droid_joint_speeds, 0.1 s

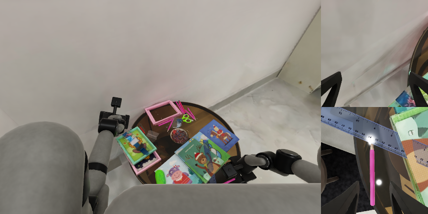R joints 11 66 -21 -108 -27 -12 -59, 315 -238 46, -13 35 -93, 94 35 0, 39. L joints 6 14 0 -97 -1 40 0, 587 286 123, 73 15 -66, -1 -97 -23, 89. Torso joints 474. Base. Camera 63 59 749, 69 0 -72, 0 -100 0

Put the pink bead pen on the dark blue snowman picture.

[-0.01, -0.01, -0.01, 0.00, 0.00, 0.00, -0.02, 0.56, 0.00, 0.00, 0.00, 0.00, 0.00, 0.00, 0.00, 0.01, 0.000, 0.000, 0.000, 0.00]
